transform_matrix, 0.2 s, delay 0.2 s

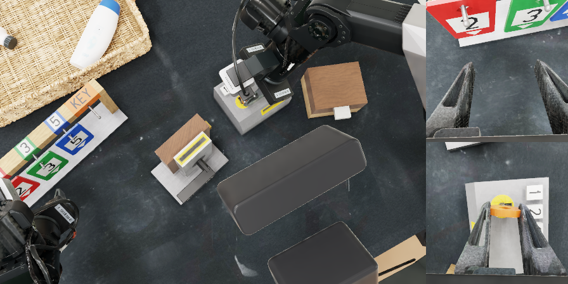R 380 -96 101, 2 50 -86, 100 -1 1, 30. L 373 305 122, 61 1 -79, 9 -99 6, 61. Camera 199 76 817, 18 -10 -98, -49 -87 0
right matrix: 0.006 1.000 0.016 0.380 0.864 -0.013 0.504 -0.096 0.504 0.010 -0.864 0.101; gripper: 0.030
left matrix: 0.784 0.090 0.614 0.373 0.105 -0.994 0.011 0.305 0.612 0.056 -0.789 0.122; gripper: 0.061

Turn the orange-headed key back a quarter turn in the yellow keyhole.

right matrix: -0.116 0.991 -0.062 0.381 0.860 0.131 0.494 -0.094 0.497 0.004 -0.867 0.098; gripper: 0.000
left gripper: 0.060
